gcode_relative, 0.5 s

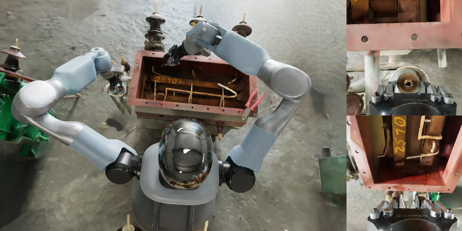R 507 111 807, 1 64 -77, -100 2 0, 32. L 433 353 614, -1 -9 -100, -100 7 0, 49. Camera -42 33 1701, 30 1 -95, 7 -100 2

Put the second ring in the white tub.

T1 G91 G1 X0.0 Y0.0 Z0.0 A0.0 B0.0 C0.0 S32.4
T2 G91 G1 X0.1 Y-0.5 Z1.0 A0.0 B0.0 C0.4 S64.0
